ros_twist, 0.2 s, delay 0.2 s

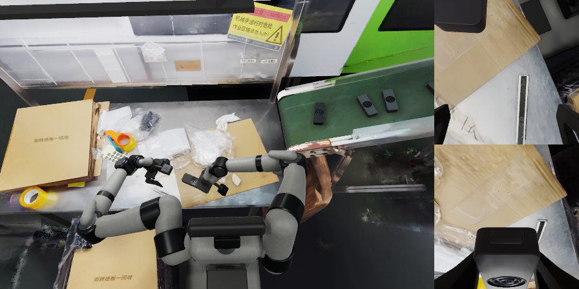R 322 99 159, 17 34 -92, -90 43 0, 43. L 357 274 164, -19 -45 -88, -92 38 0, 89. Camera -130 16 1290, 51 0 -86, -2 -100 -1

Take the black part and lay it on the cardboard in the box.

right_twist: {linear: {x: -0.006, y: 0.017, z: -0.001}, angular: {x: 0.00, y: 0.00, z: 0.02}}
right_gripper: {position: 0.000}
left_twist: {linear: {x: -0.005, y: -0.035, z: 0.036}, angular: {x: -0.01, y: 0.01, z: 0.00}}
left_gripper: {position: 0.090}
